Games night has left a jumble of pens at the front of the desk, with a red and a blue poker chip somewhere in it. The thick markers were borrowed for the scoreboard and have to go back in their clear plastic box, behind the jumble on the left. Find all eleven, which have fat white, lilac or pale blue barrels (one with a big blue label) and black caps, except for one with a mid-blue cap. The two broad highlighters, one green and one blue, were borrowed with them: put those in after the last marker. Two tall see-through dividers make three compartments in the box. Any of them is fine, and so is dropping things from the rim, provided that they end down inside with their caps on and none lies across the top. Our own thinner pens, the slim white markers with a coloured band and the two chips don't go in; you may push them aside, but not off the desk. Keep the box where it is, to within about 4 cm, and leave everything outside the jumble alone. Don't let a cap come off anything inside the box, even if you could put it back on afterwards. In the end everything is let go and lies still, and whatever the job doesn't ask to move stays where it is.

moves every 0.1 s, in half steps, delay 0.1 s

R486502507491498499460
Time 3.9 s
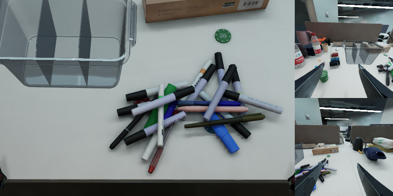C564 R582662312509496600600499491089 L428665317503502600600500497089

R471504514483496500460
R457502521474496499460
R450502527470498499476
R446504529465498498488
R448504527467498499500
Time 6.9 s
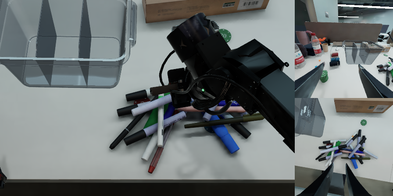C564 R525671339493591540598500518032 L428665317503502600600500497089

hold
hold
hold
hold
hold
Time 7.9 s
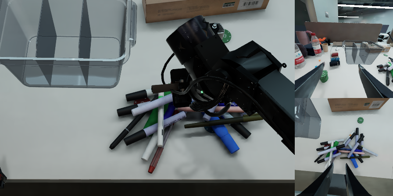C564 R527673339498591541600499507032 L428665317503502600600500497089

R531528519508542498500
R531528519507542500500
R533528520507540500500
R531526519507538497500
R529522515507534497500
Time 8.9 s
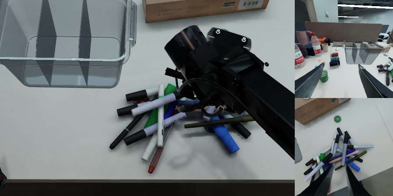C564 R537683344518589543593499462032 L428665317503502600600500497089

R517512507504518498500
R519512508503518495500
R514510507503514495500
R509502504502508497500
R508498503
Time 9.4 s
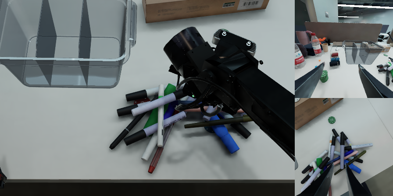C564 R539685345523588542588499453032 L428665317503502600600500497089

R507498500
R507500500
R507500500
R507500500
R504500501
hold
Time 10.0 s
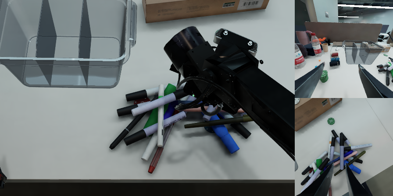C564 R539685346524587542588499452032 L428665317503502600600500497089

hold
hold
R501528498
R501556498
R503568509
R506566523
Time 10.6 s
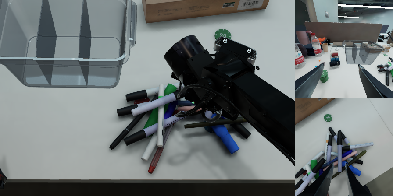C564 R541692345525588541588497452032 L428665317503502600600500497089

R505550528
R503538524
R499524516
R496516509
R494510505
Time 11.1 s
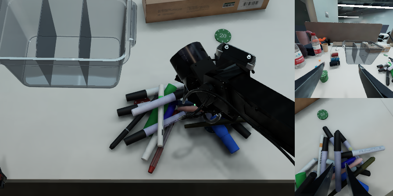C564 R543701349526587542587498450032 L428665317503502600600500497089

R493506503
R494504501501498503474
R494504501499498502474
R494502501499498502486
R496502499499498502493
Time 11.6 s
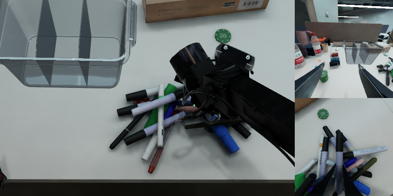C564 R543702350526587542587498451014 L428665317503502600600500497089

R496502499499498502492
R496502499499498502492
R497492498
R496484495
R497468493
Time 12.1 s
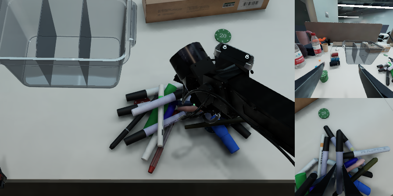C564 R543702350525587542587499452015 L428665317503502600600500497089

R497452493502500501490
R491436499505494511490
R487432498505486518490
R483438503505480525490
R484446506505478528490
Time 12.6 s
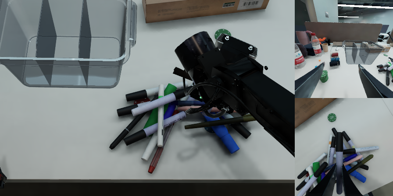C564 R540691349514589544590507457015 L428665317503502600600500497089

R482452509507476529490
R480454508507474529490
R479454510506474531490
R479454510506476531490
R486468507506484519490
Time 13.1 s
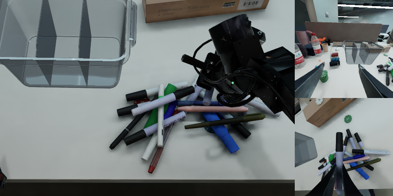C564 R536682350485588545592530474015 L428665317503502600600500497089

R491478506506492509490
R497488505
R498490503
R498490503
R499492502
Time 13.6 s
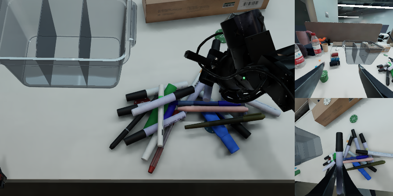C564 R535680351477586545591535478015 L428665317503502600600500497089

R501492503
R501494503
hold
hold
R493480503
R488460504502498501490
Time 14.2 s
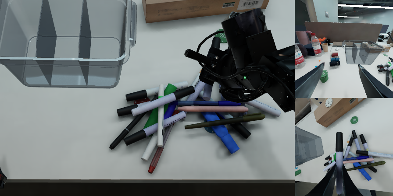C564 R535678351477585547591536479015 L428665317503502600600500497089

R480444508501498503490
R476442507498498503490
R465446512497496505490
R456456511495494507490
R445470516496492509490
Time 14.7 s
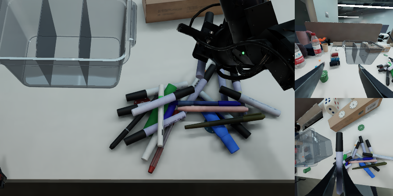C564 R529663355473583549590540483015 L428665317503502600600500497089

R439478519498492511490
R433490524498490513490
R431498526498490513490
R429504529498490513490
R426504530500490514490
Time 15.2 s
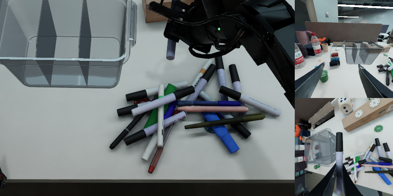C564 R514658361462579547587548490015 L428665317503502600600500497089

R426506530501490516490
R426508530503490514490
R428510531502492511490
R436514526500494510490
R453512519499496509490
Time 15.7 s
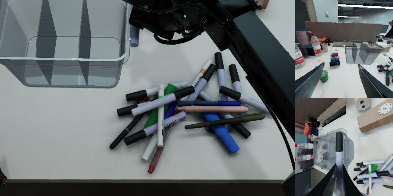C564 R497660369451574545583556497015 L428665317503502600600500497089

R464512514500496507490
R468512515
R468512512
R473512508499498504490
R479510505
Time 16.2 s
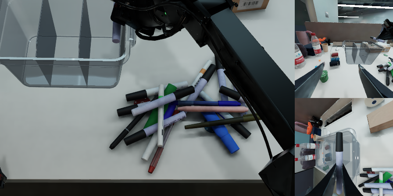C564 R490663372447572544581559499015 L428665317503502600600500497089

R483508508
R486506507
R485508504
R485510504
R485512504
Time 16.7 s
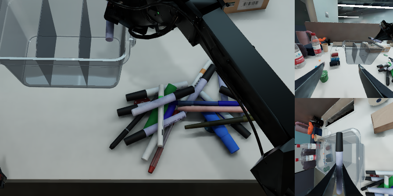C564 R487664374446571545580560500014 L428665317503502600600500497089

R490512500497498501518
R497508498497500501518
R498506499497500501513
R498506499
R498504499
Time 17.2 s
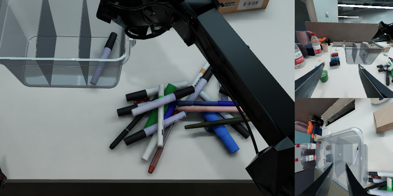C564 R485665374446571544580560500030 L428665317503502600600500497089

R498506499
R498506499
R500504500
hold
hold
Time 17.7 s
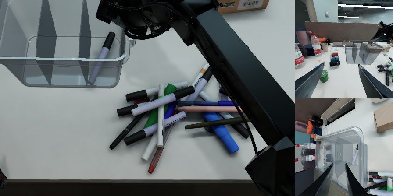C564 R485665374446572543580561500030 L428665317503502600600500497089

hold
hold
R513490492504494498500
R524480483507486497500
R538464473512476496500
R549448471518470495500
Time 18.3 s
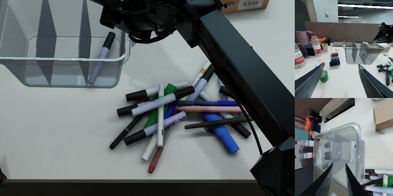C564 R488665371445573540581559504030 L428665317503502600600500497089

R549464471521462495500
R543486469520458492500
R531504473520456492500
R523506477520456492500
R518506481522454493500
